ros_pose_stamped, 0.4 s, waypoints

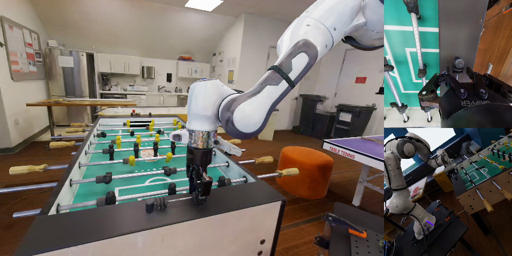R 544 175 137, -1 2 -100, -86 51 2, 56. Camera 263 575 481, 60 -76 -26, -78 -63 6
pose: {position: {x: 0.5439, y: 0.1753, z: 0.1369}, orientation: {x: -0.496, y: 0.868, z: 0.011, w: 0.000}}
gripper: {position: 0.0562}

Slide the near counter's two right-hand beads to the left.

pose: {position: {x: 0.5425, y: 0.1740, z: 0.1357}, orientation: {x: -0.489, y: 0.873, z: 0.002, w: -0.002}}
gripper: {position: 0.0181}
